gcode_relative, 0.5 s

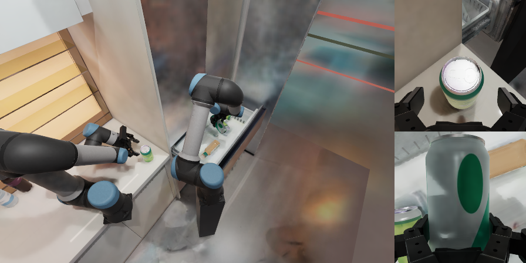R 563 -448 219, -14 2 -99, -30 95 6, 60. L 303 127 422, 1 -64 -76, -100 -2 0, 85. Camera -386 -110 1381, 61 -11 -78, -18 -98 0

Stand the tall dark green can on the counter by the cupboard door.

T1 G91 G1 X-63.4 Y48.7 Z146.5 A5.3 B6.6 C-17.6 S19.9
T2 G91 G1 X0.0 Y0.0 Z0.0 A0.0 B0.0 C0.0 S84.5
